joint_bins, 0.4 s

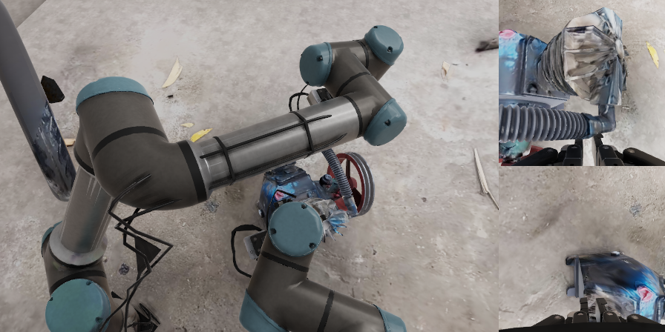R joints 102 -112 130 -130 -86 49, 372 -20 236, 37 14 -92, 53 78 34, 12. L joints 58 -60 62 -79 -80 0, 638 67 239, -11 27 -96, 56 81 17, 13. Camera 37 -134 1011, 46 31 -83, 55 -83 0

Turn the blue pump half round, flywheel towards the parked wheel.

113 126 129 133 141 95 39 133 126 130 131 124 113 37
